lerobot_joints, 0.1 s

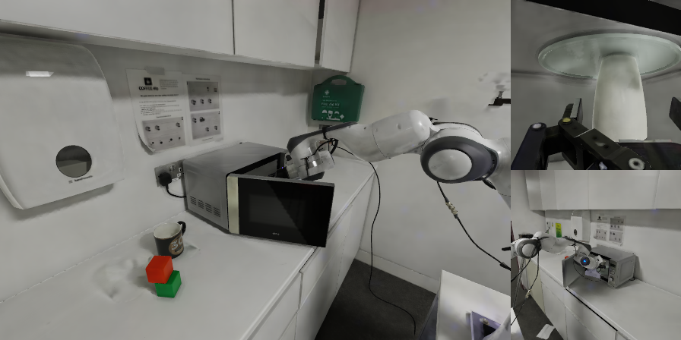R joints 4 39 -7 -84 98 154 -106, 868 1 123, 80 37 -47, -41 91 1, 87. Camera 301 697 549, 60 -72 -36, -77 -64 0
{"j1.pos": 4.0, "j2.pos": 38.8, "j3.pos": -7.4, "j4.pos": -83.6, "j5.pos": 97.5, "j6.pos": 154.4, "j7.pos": -105.5, "grip.pos": 99}

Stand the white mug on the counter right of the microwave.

{"j1.pos": 4.6, "j2.pos": 39.0, "j3.pos": -7.6, "j4.pos": -83.0, "j5.pos": 97.1, "j6.pos": 155.6, "j7.pos": -104.6, "grip.pos": 100}
